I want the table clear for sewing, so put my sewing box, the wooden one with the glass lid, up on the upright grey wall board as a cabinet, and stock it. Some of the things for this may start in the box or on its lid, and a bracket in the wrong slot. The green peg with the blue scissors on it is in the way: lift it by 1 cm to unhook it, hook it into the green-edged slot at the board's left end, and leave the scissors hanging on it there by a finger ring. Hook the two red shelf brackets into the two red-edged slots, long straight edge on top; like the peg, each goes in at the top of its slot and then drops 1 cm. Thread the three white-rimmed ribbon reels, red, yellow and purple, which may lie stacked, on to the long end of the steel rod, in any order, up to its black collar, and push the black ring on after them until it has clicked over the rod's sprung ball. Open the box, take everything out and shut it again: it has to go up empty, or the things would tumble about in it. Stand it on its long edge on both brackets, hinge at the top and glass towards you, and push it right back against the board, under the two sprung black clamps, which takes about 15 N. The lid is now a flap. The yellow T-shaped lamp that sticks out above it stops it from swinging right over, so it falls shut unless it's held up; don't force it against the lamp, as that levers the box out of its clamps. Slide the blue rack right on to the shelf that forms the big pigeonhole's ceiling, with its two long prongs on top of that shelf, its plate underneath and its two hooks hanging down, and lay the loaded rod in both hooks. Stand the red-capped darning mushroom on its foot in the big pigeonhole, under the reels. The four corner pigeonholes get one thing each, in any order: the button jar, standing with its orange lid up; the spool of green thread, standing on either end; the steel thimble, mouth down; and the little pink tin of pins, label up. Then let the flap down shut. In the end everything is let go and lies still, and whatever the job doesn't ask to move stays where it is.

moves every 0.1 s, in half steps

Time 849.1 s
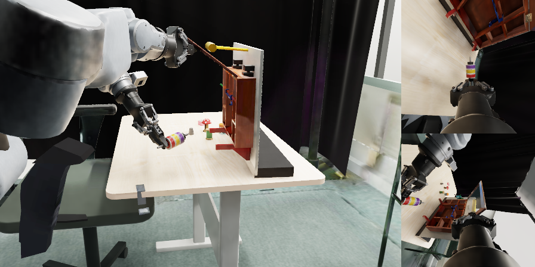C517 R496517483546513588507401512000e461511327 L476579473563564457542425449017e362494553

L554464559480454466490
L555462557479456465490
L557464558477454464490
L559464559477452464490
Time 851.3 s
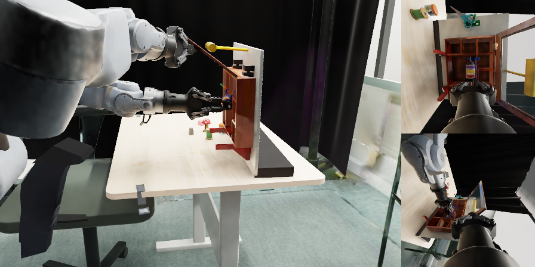C517 R496517483546513588507401512000e461511327 L522557500599507508507400501017e364537529

L523500500
L525498501
L527500502e518516485
L527498502e518516485
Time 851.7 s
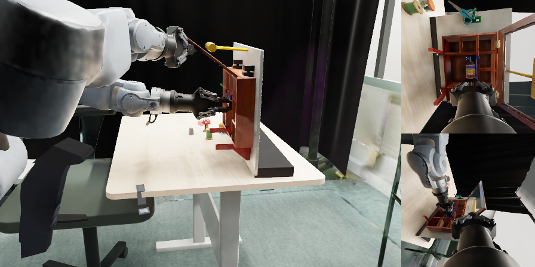C517 R496517483546513588507401512000e461511327 L527558500599507507507400501017e368539527

L517504503
L505506503
L500510500
L499512497
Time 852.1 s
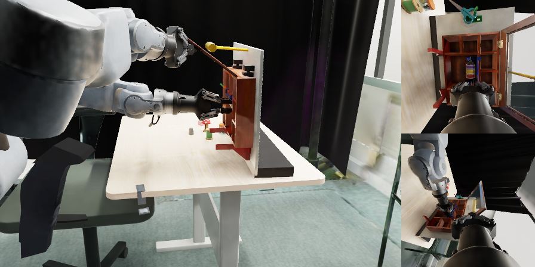C517 R496517483546513588507401512000e461511327 L528559501599507508507400501017e369540526

L499510497
L499504497
hold
hold
L499500497500500500514
